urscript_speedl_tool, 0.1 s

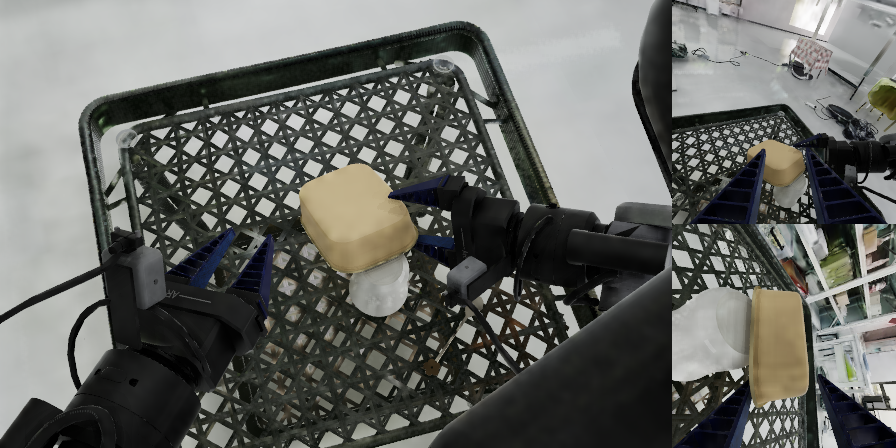R 80 863 383, -89 37 28, -20 -86 47, 64. L -82 644 263, 39 22 90, 89 -34 -30, 41. Camera 958, 0 92 40, 100 0 0

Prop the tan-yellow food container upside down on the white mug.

speedl(in_tool([0.003, 0.010, -0.179, 0.00, 0.00, 0.00]), a=5) # right
rq_move(97) # right
speedl(in_tool([0.000, 0.000, 0.000, 0.00, 0.00, 0.00]), a=5) # left
rq_move(152) # left
